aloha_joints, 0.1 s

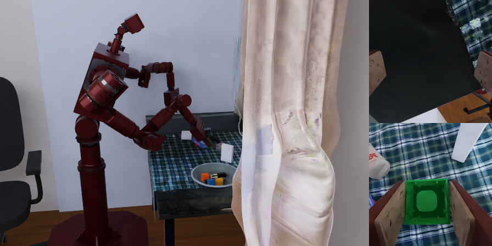R joints 157 -111 -115 -68 -18 87 43, 503 -54 76, 59 -5 -81, -20 -97 -9, 31. L joints 3 50 -20 -115 -72 97 -41, 358 351 118, 5 -6 -100, -47 -88 2, 74. Camera 119 -1829 850, 13 93 -34, 99 -14 0
[0.048, 0.874, -0.356, -2.006, -1.252, 1.690, -0.723, 1.00, 2.748, -1.945, -2.005, -1.185, -0.311, 1.513, 0.751, 0.42]

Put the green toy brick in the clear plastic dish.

[0.048, 0.874, -0.356, -2.006, -1.252, 1.690, -0.723, 1.00, 2.671, -1.843, -1.974, -1.389, -0.254, 1.583, 0.642, 0.00]
